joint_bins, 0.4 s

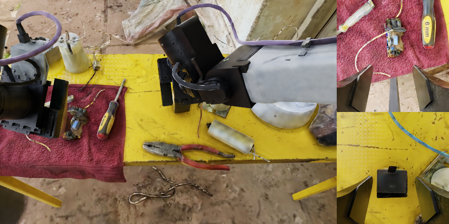R joints 43 106 67 -11 23 26, 364 -45 56, 70 11 -71, 14 -99 -1, 69. L joints -15 69 45 -32 2 2, 270 234 94, 54 -17 -83, -30 -95 0, 66. Camera 37 17 479, 54 -5 -84, -5 -100 3

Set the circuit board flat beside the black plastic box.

128 118 137 112 128 127 209 127 151 111 167 128 125 192
